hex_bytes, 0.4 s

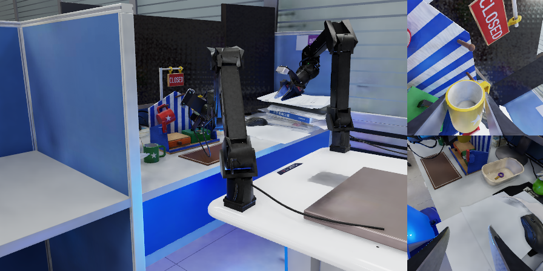R 322 199 1427, -76 62 -19, -25 -1 97, 56. L -19 213 1293, -38 -5 92, 53 -83 18, 52. Camera 365, 0 25 97, 100 0 0

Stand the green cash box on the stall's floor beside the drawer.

8008008008008008005C28027A38D882D8067CB8E7
